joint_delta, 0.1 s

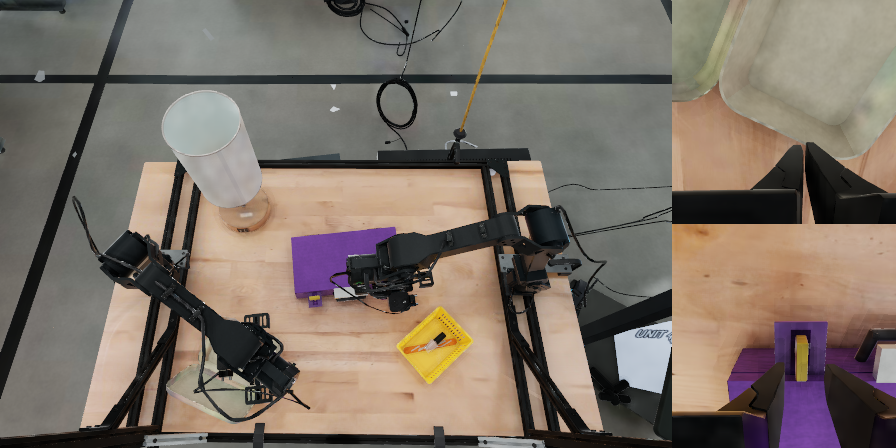R joints 6 109 78 -59 0 -91, -30 -114 86, 0 0 -100, -12 99 0, 19. L joints -34 109 80 -61 0 139, -206 175 91, 0 0 -100, 99 11 0, 0. Camera -299 4 1055, 41 1 -91, 1 -100 -1

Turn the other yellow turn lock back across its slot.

R500501500500500500499 L504501501500503503500
